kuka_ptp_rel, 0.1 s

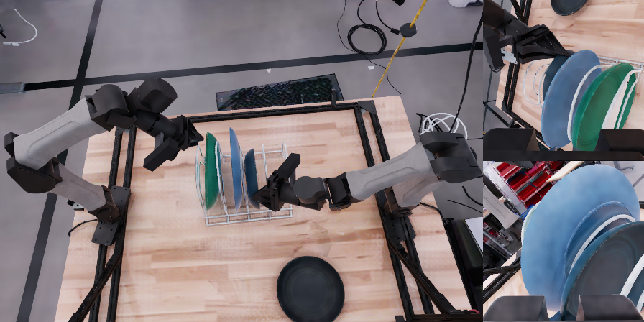R joints -5 85 42 24 26 41, 2 -27 156, 35 89 -28, 73 -45 -51, 5. L joints 33 85 96 -69 23 94, 120 120 306, -16 -61 -78, -27 78 -56, 19. Camera -298 -56 1028, 43 7 -90, 0 -100 -8

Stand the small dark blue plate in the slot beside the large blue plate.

R: PTP_REL {A1 0.02, A2 0.10, A3 -0.02, A4 0.10, A5 0.02, A6 0.00}
R: GRIP(0.0)
L: GRIP(19.2)
